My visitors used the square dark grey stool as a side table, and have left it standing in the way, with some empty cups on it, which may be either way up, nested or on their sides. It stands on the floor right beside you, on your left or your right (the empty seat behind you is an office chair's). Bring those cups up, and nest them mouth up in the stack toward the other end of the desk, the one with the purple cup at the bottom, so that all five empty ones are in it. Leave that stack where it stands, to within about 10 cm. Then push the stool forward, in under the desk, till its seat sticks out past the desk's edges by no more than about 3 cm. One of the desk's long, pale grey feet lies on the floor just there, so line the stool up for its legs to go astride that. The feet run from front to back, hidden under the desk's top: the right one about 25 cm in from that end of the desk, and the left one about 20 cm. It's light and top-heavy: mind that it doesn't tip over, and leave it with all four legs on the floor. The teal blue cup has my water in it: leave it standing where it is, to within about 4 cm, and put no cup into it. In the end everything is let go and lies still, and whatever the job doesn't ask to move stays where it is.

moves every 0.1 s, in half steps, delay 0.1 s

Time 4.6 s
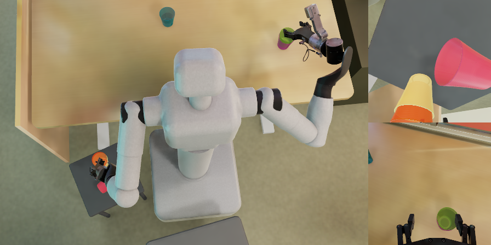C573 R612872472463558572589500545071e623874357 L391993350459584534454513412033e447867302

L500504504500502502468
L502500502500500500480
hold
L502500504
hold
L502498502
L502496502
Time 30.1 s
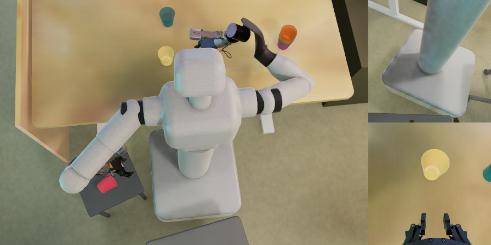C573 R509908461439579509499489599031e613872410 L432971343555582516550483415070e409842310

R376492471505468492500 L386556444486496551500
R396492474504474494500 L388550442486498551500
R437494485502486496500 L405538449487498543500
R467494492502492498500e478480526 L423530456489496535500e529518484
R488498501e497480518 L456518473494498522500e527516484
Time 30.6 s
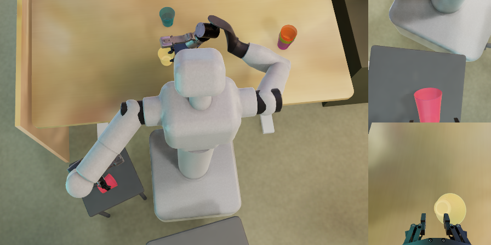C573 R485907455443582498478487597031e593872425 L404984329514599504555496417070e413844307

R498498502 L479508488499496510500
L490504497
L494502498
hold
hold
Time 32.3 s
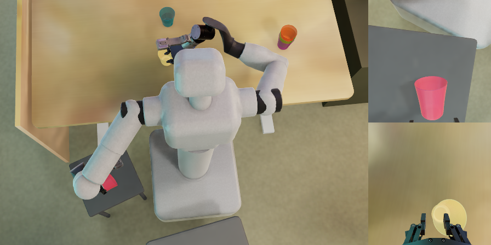C573 R481913456443582499477485596031e591872427 L399993326506600503557499418070e417853307

R492554503 L506548504
R498548502 L504546502
R500536502 L504544502
R500526500 L504542502
R498514500498500500469 L504532502
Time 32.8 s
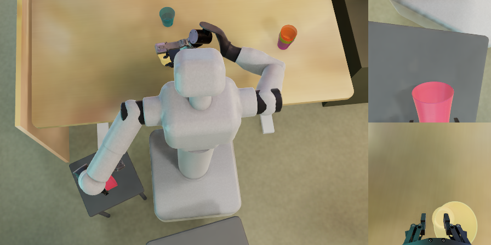C573 R479924457443582498477486596031e588875424 L399999327506600503556499417070e419864312

R500508498498500500469 L504522502
R500504498498500500481 L504512500500500500460
L504506500500500500460
L502502500500502500472
L502502500500502500472
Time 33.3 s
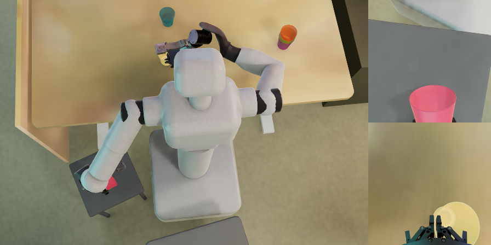C573 R479925458443582498477486596004e588876424 L400999327506600503556499417059e420867314

R500500498 L502502500500502500472
L502500500
R500486498 L502494500
R502470500 L502488498
R519448513502510504497 L502464500
R538434525501518508497 L500446500
R574434535499530512497 L500440500
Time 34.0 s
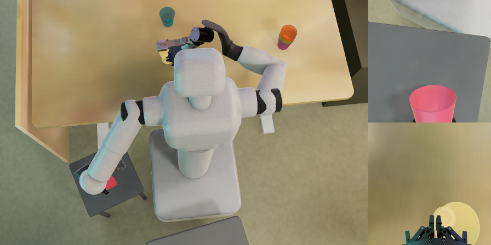C573 R482918458442581499481488597004e592875423 L400999327506600503556499417059e419864312

R599438545499540516497 L500440498
R619446549499544518497 L500458498
R625450545499544518497 L500478498
R631452544499542514497 L502492500
R633454540499538512497 L502496502
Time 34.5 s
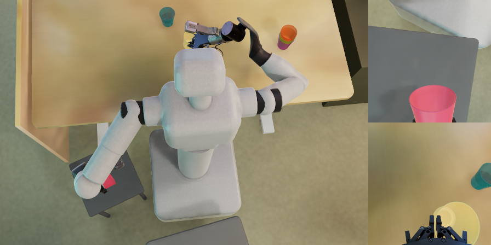C573 R508903469434572520518490598004e611875408 L400994327506600503556499417059e417854307

R636456538501536508497
R638458536502534506497
R638458532500532502497
R640462530502532500497e539472439
R638464526502528496497e536470442
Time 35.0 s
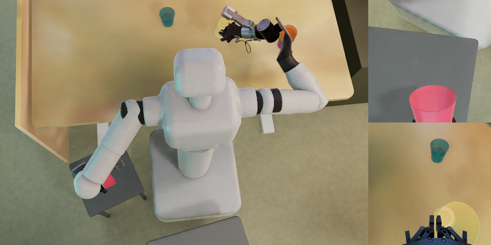C573 R542892478438568539548493588004e626869390 L400994327506600503556499417059e417853307

R639468522500526494497
R643472520499526490497
R645478517497526488497
R645484513495526486497
R648492509493524483497
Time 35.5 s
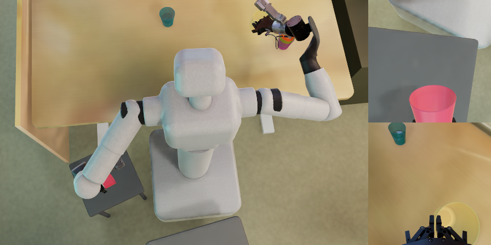C573 R578885483453572551566490575004e633860378 L400994327506600503556499417059e417853307

R640502504489522483497
R634510502487520483497
R598512501491514487497
R566510501493510489497
R532506498496506496497e506480498
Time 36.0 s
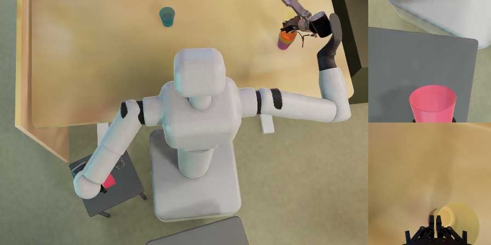C573 R609887484471581550576487564004e638852374 L400994327506600503556499417059e417853307

R512500501
hold
R500496502
R500496502
R500496502
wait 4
R500504500500500498497 L506494506500498494490
R500510502 L513486515501498490490
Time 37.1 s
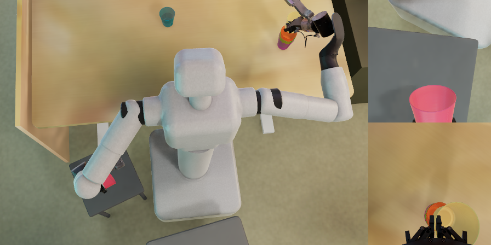C573 R611887484473582550577487563004e638850374 L400994327507600503556498417059e416853307

R500530500496498498497 L531464538504500478490
R500542500 L552446554506500466490
R502554500 L559430568509502459490
R500560500498502500497 L567420571507502454490
R500558498 L567416575511504457490
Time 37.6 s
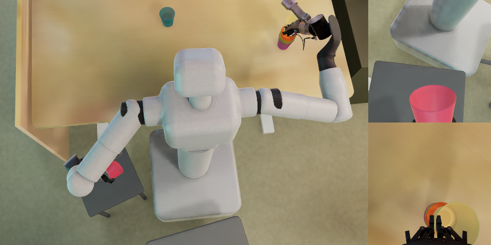C573 R612896484475583549576486563004e638851374 L413981339535593507555486418059e412847309

R498552498 L567414573513504457490
R500542498 L567410567515504459490e502490496
R500532498e500502500 L567408567519504463490e511496489
R500518500e502498502 L569406569521500465490
R502514498 L569406565521502465490
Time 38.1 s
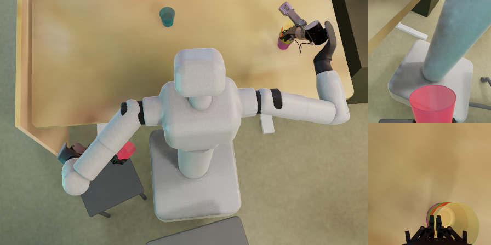C573 R611906484475583549577486563004e637854373 L431957358567572517546477414059e409844310

R502508498498500500523 L567406565522504468490
R500502500500500500523 L567408569524504472490e506500494
R500498500500500500517 L567412575524504476490e506506494
R500496500 L568416585526502478490
R500478498 L569426593523502482490
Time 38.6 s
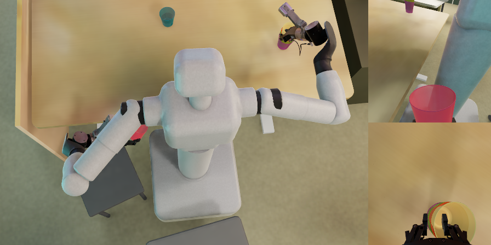C573 R612907484475584549576486563025e637853373 L449933377584546527539484409059e409843310

R500462498 L571436597521502484490
R496444494500498502500 L577446604521502485490
R495436488502498504500 L580454606521502489490
R461446485505494510500 L585460604521502493490
R429466483507488517500 L587464605520502495490
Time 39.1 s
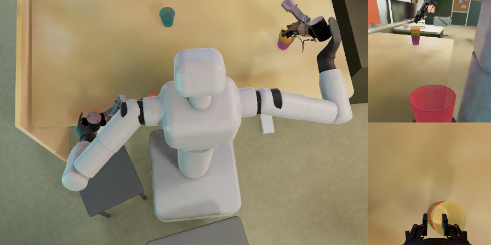C573 R610895483472583549576488564025e638851373 L468919402589531534537496407059e408853316

R389484482506480523507 L591466603518502497490
R365494486506476527507 L591466603516502499490
R355494483504470526505 L591466603516502501490
R357488480504466524500 L591466603516502503490
R362480474503462520500 L595466601516502505490
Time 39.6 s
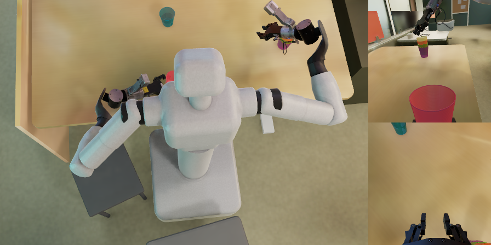C573 R579891478446572544562500578031e635857374 L490913428589528536536508407059e409872331

R364474470501460518500 L595464601516502505490
R370466462499458514500 L595464601514502507490
R377460457499456512500 L595468603511500509490
R400460463501460508500 L582470586512500507490
R418464470502466506500 L569472569510502507490
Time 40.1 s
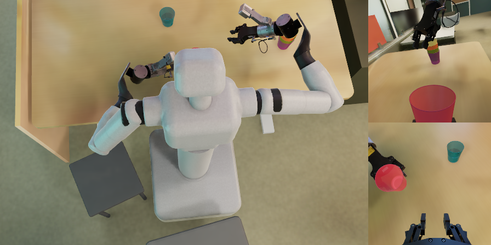C573 R546885468425563518530508595031e634858387 L512907453587531539534521408059e420890354

R451476484502480504500 L543484543504502504490
R476486496500492502500 L522490522
R494496500 L508502507
Re504490502 L504502500
Re506490500
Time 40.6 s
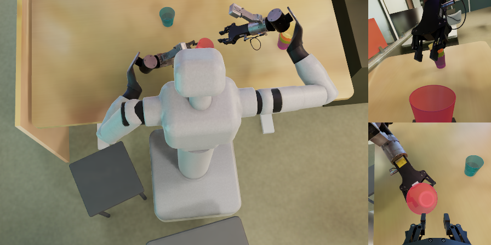C573 R537881465421561508517508598031e631859394 L519904460586532539533524409059e425893365

hold
hold
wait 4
R494504502
R490508503
R475520508
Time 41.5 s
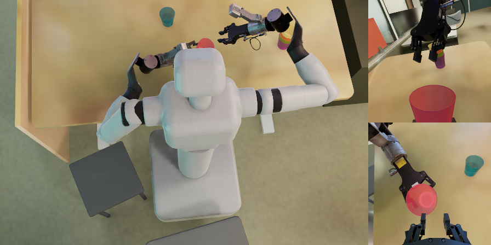C573 R537881465421561508517508598031e631859395 L520904460586532539532524409059e425893365

R465530511
R457534509
R455534509
R458530505e478518522
R462528503e481516519
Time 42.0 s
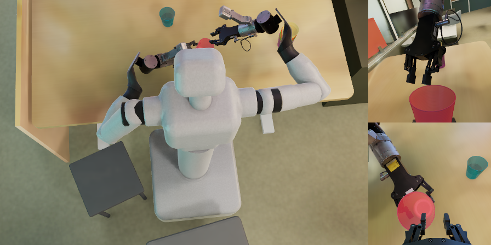C573 R528889468422562509517508598031e626865399 L520904460586532539532524409059e425893365

R472522502
R476516500
R486508501
R494504500
R498502502498500498468
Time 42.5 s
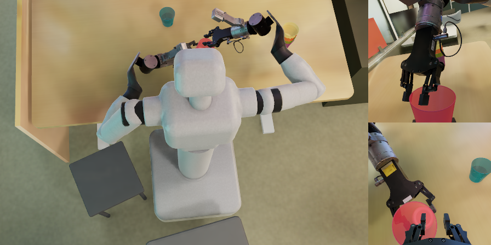C573 R522893468421561508517508598031e622868401 L520904460586532539532524409059e425893365

R500502500498500498468
R500500500500500500481
hold
hold
hold
